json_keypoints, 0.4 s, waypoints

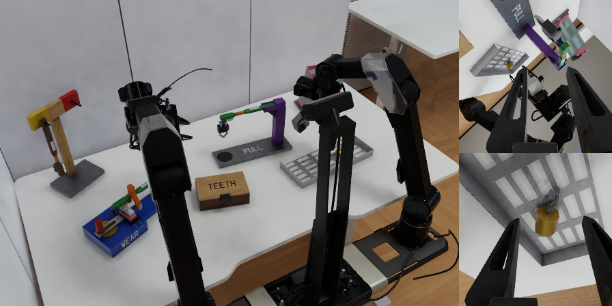R 291 -246 72, 0 -13 -99, 93 -35 4, 53. L 401 151 187, 30 -75 -59, 73 -23 65, 35. Camera -504 504 922, 68 -36 -65, -48 -88 -1
{"right": {"points": [291.1, -229.8, 190.7, 256.3, -232.9, 70.2, 324.8, -258.8, 73.4]}, "left": {"points": [365.5, 240.3, 258.8, 421.1, 144.3, 205.4, 381.0, 156.9, 169.6]}}

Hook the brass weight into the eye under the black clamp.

{"right": {"points": [293.3, -240.9, 185.6, 249.2, -252.2, 68.6, 319.8, -274.3, 67.5]}, "left": {"points": [365.5, 240.3, 258.8, 421.6, 144.2, 205.8, 380.5, 157.0, 169.2]}}
